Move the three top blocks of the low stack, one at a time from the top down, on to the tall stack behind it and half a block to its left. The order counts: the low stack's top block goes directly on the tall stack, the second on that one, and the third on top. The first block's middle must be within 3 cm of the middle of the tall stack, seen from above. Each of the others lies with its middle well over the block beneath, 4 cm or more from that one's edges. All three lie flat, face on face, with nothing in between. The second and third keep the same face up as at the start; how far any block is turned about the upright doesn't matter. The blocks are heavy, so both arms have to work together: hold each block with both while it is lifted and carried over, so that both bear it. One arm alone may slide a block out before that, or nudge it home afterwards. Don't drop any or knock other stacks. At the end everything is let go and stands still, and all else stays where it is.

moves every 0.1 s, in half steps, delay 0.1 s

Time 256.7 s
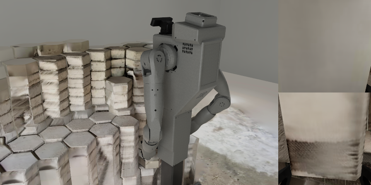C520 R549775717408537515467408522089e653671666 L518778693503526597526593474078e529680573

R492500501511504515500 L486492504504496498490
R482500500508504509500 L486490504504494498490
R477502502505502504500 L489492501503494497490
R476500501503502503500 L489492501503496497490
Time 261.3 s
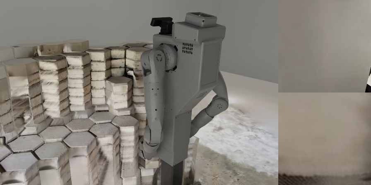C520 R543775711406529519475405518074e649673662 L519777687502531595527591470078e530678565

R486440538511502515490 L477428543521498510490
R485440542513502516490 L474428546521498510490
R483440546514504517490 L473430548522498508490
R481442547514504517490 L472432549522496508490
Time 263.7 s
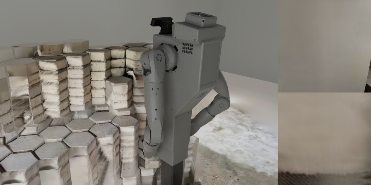C520 R543771711406527518475404515074e651672663 L519773688502529596525592471077e530677563

R491472524504504511490 L476450535516498506490
R488472524504504511490 L476452535516498506490
R489474525504504511490 L479452534516498506490
R489472525504504511490 L479450534516498506490
R490474521505504509490 L476452535516498506490
R490474521505504509490 L476452535516498506490
R490474521505504509490 L476452535516498506490
R489474522505504509490 L477452533516498506490
R490474521505504509490 L477452533516498506490
R492474522505504509490 L476452535516498506490
R490474521505504509490 L477452533516498506490
R489474522505504509490 L476452535516498506490
R490474521505504509490 L477452533516498506490
R491474524505504509490 L479452534516498506490
R500500500500500500490 L500500500500500500490
hold
R499506502 L497504503
R498508509 L497504510505500504490
R493508515505502507490 L492502519508502506490
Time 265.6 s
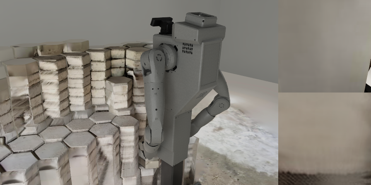C520 R544773709406530517473405516075e651672662 L521776686503532595528591469077e530677563

R490512518502504504490 L488508521506502505490
R487508518 L483504520e492508522
R486504517 L482502521
R486504517 L480500520496498505490
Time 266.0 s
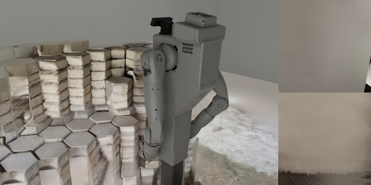C520 R545775709405526516476404513075e649673663 L522777685504526596527593473077e530678566

R487504518 L480500520496498505490
R486496520 L479492522498498506490
R485490521499506502490 L479486525496498507490
R485484521499506502490 L478480526498498509490
R485478521500506503490 L478474526501500508490
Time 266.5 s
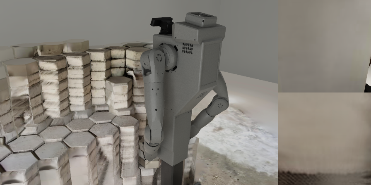C520 R545775709405526516476404514074e650673663 L522777686504528596527592472077e530678565

R485474521502506504490 L480468527502500510490
R488470521502506507490 L482464524505502509490
R488466521505504509490 L485458524508502509490
R489462519505504509490 L487454525508502509490
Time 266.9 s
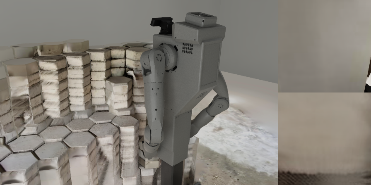C520 R544773710405527518475404516075e650673663 L520776687503531595526592469077e530677564

R488462521505504509490 L487456525508502509490
R490466521505504509490 L488458524508502509490
R490472521505504509490 L488466524509502508490
R489474519505504507490 L488470521509500508490
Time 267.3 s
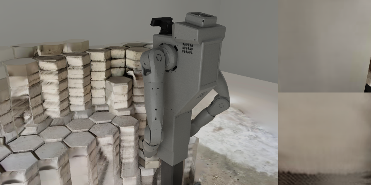C520 R544771711405526518477404516075e651672662 L520773688503531595524592469077e530677562

R490476518505504507490 L489470522509500508490
R490476518505504507490 L489472519509500508490
R489476519505502507490 L488472521509500508490
R489476519506502508490 L486472522509500508490
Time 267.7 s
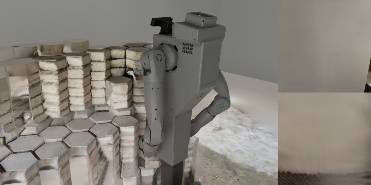C520 R544771711405526518476404516075e652672662 L520773687503531595524592469077e530677562

R488476521506502508490 L486470522509500508490
R486476520505504509490 L486470522509500508490
R489476519504504508490 L486472522509500508490
R489478519505502507490 L486470522509500508490
R489478519505502507490 L486472522509500508490
R487478518505502507490 L486472522509500508490
R489478517504504508490 L486470522509500508490
R489478517504504508490 L488472521509500508490
R489468519505504509490 L486460522509502511490
R486458520507504511490 L484448526511502512490
R486442522508504515490 L482432527512502513490
R488434524510504516490 L483424530513502516490
R488422524510506519490 L486410530516504518490
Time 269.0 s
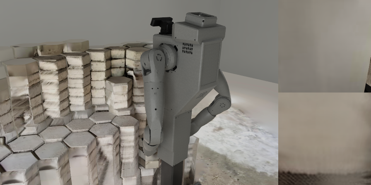C520 R543767711405524519479403515075e654671662 L519768688503530595522593470077e529676559

R488412524512506520490 L486400530517504520490
R489406522513508522490 L484392528516504521490
R489402522512506520490 L487390528516504521490
R489400519512506520490 L487388525516504518490
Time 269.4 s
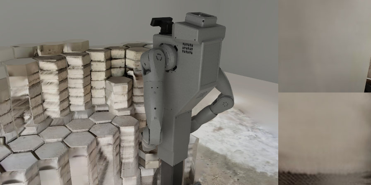C520 R542757713404518521485402512075e657669661 L518758690502527596516595473077e528674554

R490400518511506517490 L489390522516504518490
R490400515511504517490 L489390519516502516490
R488400514510504516490 L489390517516502516490
R488400514510504516490 L489390517516502516490e478486471
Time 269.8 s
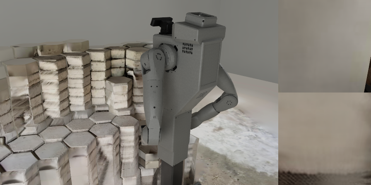C520 R541742714403510523492401508075e664665659 L516742691503523597509597477077e526670547

R488398514510504516490 L489388519516502516490e475486474
R488394514510504516490 L487386518516502516490
R488394514510504516490 L489384517516502516490
R488392514510504516490 L488384514516502516490
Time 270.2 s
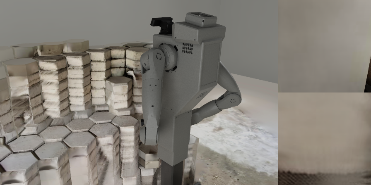C520 R540730714403506524495400505075e668661657 L516730692503521598505598479077e523668543

R487392512511502515490 L488384514514500514490
R485390511510502513490 L490382512515500513490
R487388510510502513490 L490382512515500513490
R487388510510502513490e528478513 L490382512515500513490
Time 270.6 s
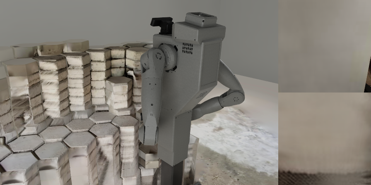C520 R539715714403502525499400502075e674657657 L514714692503518598502598482077e521664537

R487388510510502513490e527478518 L491380511515500513490
R485388508510502513490 L489380509515500513490
R485386508510502513490 L488380508515500513490
R479386503510502513490 L483380504515500513490
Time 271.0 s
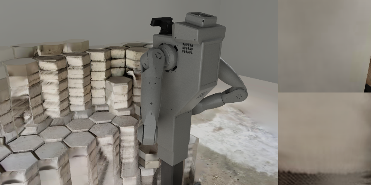C520 R538701714403500525500400500075e679652659 L513700692503516599500599484077e519662534

R474388499510502513490 L480380499514500512490
R470390493508502512490e508492515 L474382494514500512490
R466390490509502511490e506496518 L472384490514500512490
R466390490509502511490 L472384490515498510490
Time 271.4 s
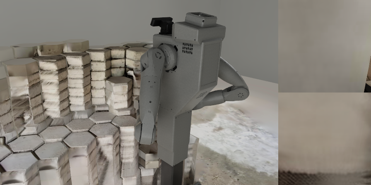C520 R534687712403498526502400499075e681650659 L509687690503515599499599485077e516658530

R465390492509500511490 L471384488512498510490
R467390493508502512490 L474382491514500512490e461478481
R470388493508502512490 L475380492514500512490e460478482
R474384497511502512490e499502520 L480376496514500512490
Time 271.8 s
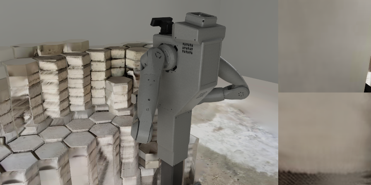C520 R529675709403498525502400499075e682649662 L505674687503515599499599485077e511654525

R480380499511502512490e502500525 L484372497514500512490
R483376501511502512490 L490372499517500511490
R486376501511502512490 L493372499517500511490
R487380500511504512490 L490372499515500510490
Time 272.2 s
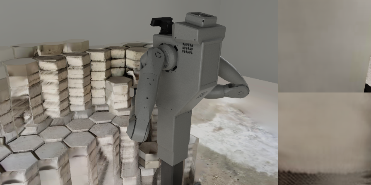C520 R527661707403497525502400498075e683648665 L502660686503514599498599486077e506651523

R488380498511504512490 L491370498514500512490
R488378498511504512490e492508525 L494370498515500510490
R487376500511502512490e490512531 L494368498517500511490
R482376500512502513490 L490370499517500511490e458500512
